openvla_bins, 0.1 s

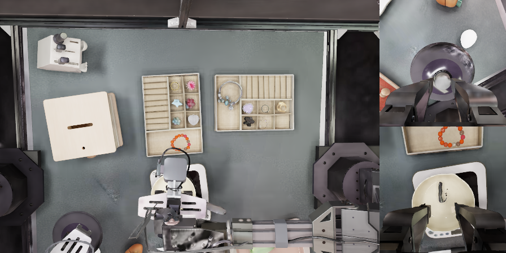R -42 171 773, -6 -13 99, 100 3 6, 33. L -266 269 724, -8 -7 99, -56 83 1, 25. Camera 868, 7 7 -99

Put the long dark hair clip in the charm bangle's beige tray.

128 128 128 130 133 87 157 128 128 128 128 128 128 0
